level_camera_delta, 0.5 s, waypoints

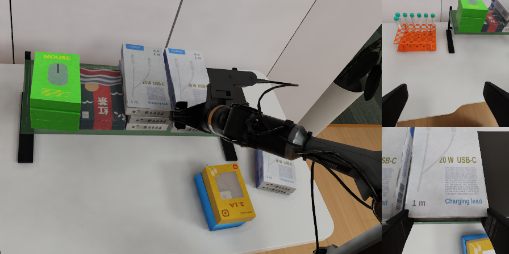R 213 650 557, -12 74 66, 98 0 19, 85. L -145 592 180, -9 53 84, 99 -6 15, 100. Camera 859, 23 76 60, 96 -29 0

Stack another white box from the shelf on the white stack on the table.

R526466495500495500485 L500500500
